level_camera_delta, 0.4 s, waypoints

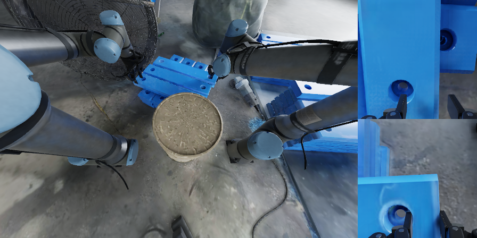R 260 519 551, 7 99 14, 90 0 -43, 36. L -263 502 521, 1 100 0, -43 0 -90, 53. Camera 630, 1 91 42, 100 -1 0

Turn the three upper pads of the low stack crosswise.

R495502502500500500470 L504479498500500500501
